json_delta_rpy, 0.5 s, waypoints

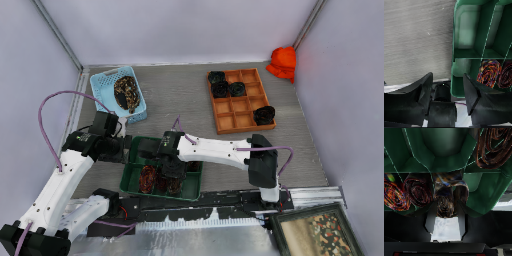R 91 57 102, 8 -2 -100, -16 -99 1, 38. L 164 261 129, 31 -6 -95, -15 -99 1, 54. Camera -104 8 873, 46 -3 -89, -5 -100 1

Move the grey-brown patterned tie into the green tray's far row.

{"right": {"position": {"x": 33.0, "y": -12.9, "z": 78.0}, "rotation": {"roll": 4.3, "pitch": -0.5, "yaw": 0.0}, "grip": 0.28}, "left": {"position": {"x": 0.3, "y": -0.1, "z": 0.1}, "grip": 0.63}}
